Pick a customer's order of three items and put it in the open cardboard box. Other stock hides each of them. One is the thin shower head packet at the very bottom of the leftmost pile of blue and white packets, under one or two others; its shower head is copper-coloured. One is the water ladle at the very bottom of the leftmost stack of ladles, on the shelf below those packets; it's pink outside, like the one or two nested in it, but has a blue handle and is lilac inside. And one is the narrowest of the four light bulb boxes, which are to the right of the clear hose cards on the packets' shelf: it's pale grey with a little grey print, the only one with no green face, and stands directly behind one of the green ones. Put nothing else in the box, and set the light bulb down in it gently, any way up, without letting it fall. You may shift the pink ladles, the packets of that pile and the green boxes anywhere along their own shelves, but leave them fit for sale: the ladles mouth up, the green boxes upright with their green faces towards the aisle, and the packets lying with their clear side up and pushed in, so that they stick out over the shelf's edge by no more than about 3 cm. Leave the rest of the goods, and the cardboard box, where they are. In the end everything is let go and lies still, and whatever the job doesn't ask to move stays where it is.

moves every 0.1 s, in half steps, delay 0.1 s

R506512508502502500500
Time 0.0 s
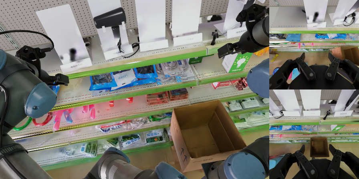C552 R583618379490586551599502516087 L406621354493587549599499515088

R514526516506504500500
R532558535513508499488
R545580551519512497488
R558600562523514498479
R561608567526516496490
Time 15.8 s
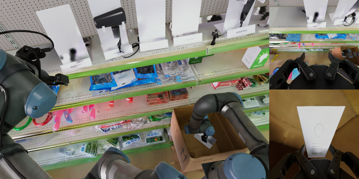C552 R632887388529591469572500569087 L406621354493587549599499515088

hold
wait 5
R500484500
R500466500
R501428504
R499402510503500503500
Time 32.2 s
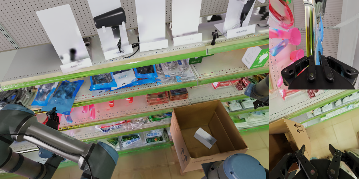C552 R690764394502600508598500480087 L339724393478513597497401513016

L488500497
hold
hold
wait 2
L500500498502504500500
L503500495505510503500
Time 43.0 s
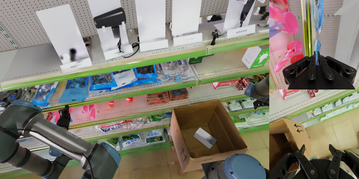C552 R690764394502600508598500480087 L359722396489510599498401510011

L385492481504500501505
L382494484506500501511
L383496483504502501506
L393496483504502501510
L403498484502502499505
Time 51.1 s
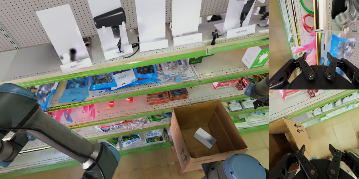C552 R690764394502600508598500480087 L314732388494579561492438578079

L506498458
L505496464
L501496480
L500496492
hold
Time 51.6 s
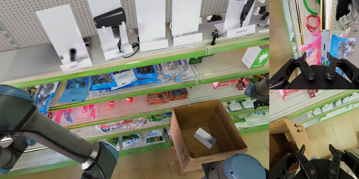C552 R690764394502600508598500480087 L315732380494579561492438578079

hold
hold
hold
hold
hold
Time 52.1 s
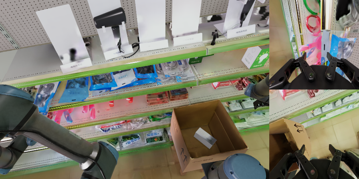C552 R690764394502600508598500480087 L315732380494579561492438578079

hold
hold
hold
hold
hold
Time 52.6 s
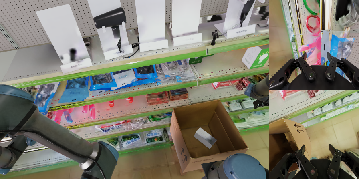C552 R690764394502600508598500480087 L315732380494579561492438578079

hold
L500498502508498502500
L499494504516498502500
L498492508532496504493
L498492510541498502493
L492494515548496504485
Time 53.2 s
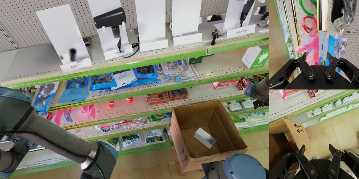C552 R690764394502600508598500480087 L315730382492570571493429570075

L487492517550498505492
L487492519552496507484
L485490519552498507492
L487492519552496505484
L485492519552498505492
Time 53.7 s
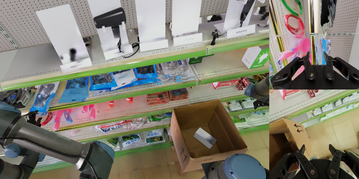C552 R690764394502600508598500480087 L311727386487535593496407535055

L490492516547498504487
L492494515542498505494
L498496510530498504493
L500500508522498502500
L501502504508500500460
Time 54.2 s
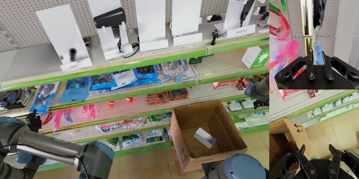C552 R690764394502600508598500480087 L309724389484503599500400503042

L501504502504500499460
L502504500500500500461
L502502499500500500476
L502504500500500500489
L502504500500500500491
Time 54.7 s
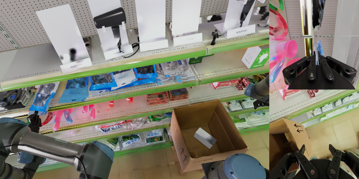C552 R690764394502600508598500480087 L309724390484500599500400500009

L500502500500500500492
L502504499500500500492
L502504499500500500493
hold
hold
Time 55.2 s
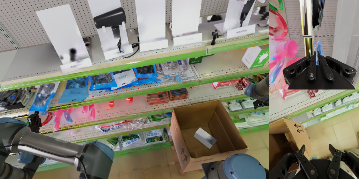C552 R690764394502600508598500480087 L309724390484500599501400500008

hold
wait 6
L499484504492500500494
L500468506485500500494
L499442510477500500494
L499432512475500502494
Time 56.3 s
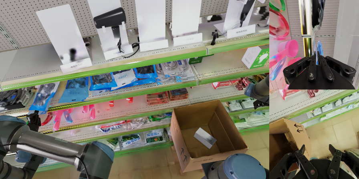C552 R690764394502600508598500480087 L309722390484506599499400506007

L499428512472500503494
L499432512472500503494
L499438510475500502494
L499440510477500502494
L500448508479500503494
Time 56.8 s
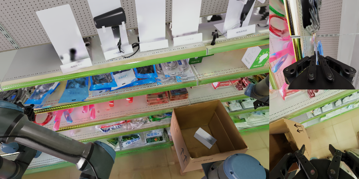C552 R690764394502600508598500480087 L309708393484526595500404527007

L500450506481500503494
L501452496481500501494
L499452487481500501494
L499452473479500501494
L499452465479500503494
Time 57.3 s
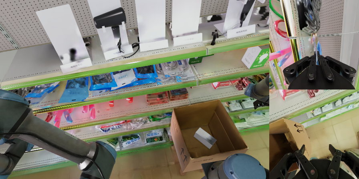C552 R690764394502600508598500480087 L309698392484541590501409542007

L499460465483500502494
L499468473487500503494
L498482485494500500494
L500488494
L500496500
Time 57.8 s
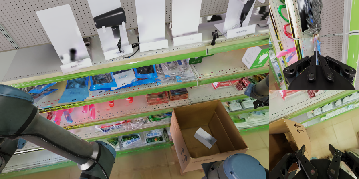C552 R690764394502600508598500480087 L309691386484551585501414551006

L500494500
L500494500
L500494500
L500494502
L500494502
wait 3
L500494485498500501494
L500490469496500501494
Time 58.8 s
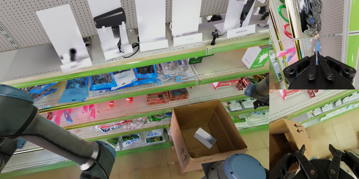C552 R690764394502600508598500480087 L309691386484551585501414551006

L499486448492500500494
L497484439490500499494
L496482433489500501494
L496482433489500501494
L498482435489498501494
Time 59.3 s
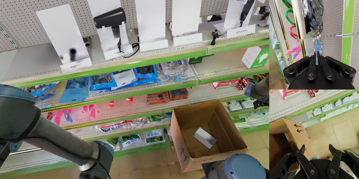C552 R690764394502600508598500480087 L309687374484556581502418557006

L498480435487498501494
L499474440484500500494
L498468442479500501494
L498458450475500502494
L497452454471500501494
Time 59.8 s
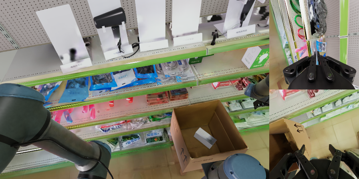C552 R690764394502600508598500480087 L308681360483566574502426567006

L498442468467500502494
L499438479463500501494
L500450492468500502494
L500464494477500500494
L500486498490500499494
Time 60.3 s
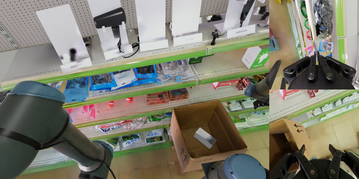C552 R690764394502600508598500480087 L308669355483582555502445583006

L500492498
hold
hold
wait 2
L516502500498502501494
L533504500493502502494
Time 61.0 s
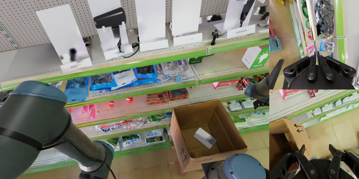C552 R690764394502600508598500480087 L308668354483584552502447585006

L579512499481506501494
L612518498473506501494
L647522498467510502494
L657524499466510504494
L664528505468512502494
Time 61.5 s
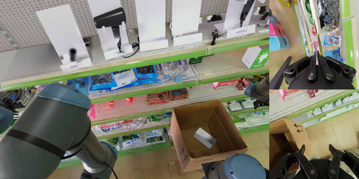C552 R690764394502600508598500480087 L330671354484591538508463593006

L663530508472512503494
L661534516479514503494
L660534520484516504494
L659538524487518503494
L657536525489518503494
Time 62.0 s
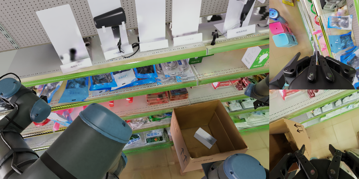C552 R690764394502600508598500480087 L367678357484596522519481596006

L659538526489520501494
L659536526489520501494
L659536524491520502494
L659534526491520502494
L659534524493524502494
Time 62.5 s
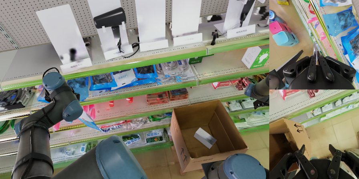C552 R690764394502600508598500480087 L404685364486597517534489593006

L660532526493526502494
L661530524498526501494
L661530524498526501494
L659526526500528502494
L660526526498528501494
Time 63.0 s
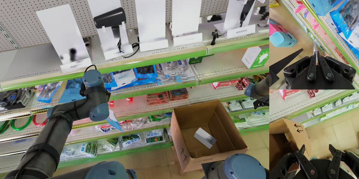C552 R690764394502600508598500480087 L440692369488598517553492585006

L660526526498528501494
L660526526498528501494
L661526524500528502494
L661526524500528502494
L661526524500528502494
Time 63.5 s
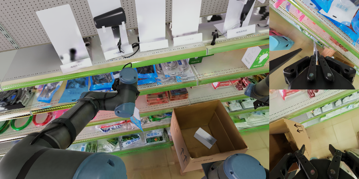C552 R690764394502600508598500480087 L477697375491598519570493571006

L659528526498528501494
L660528526498528501494
L660528526498528501494
L661528524500530502494
L659528524500528502494
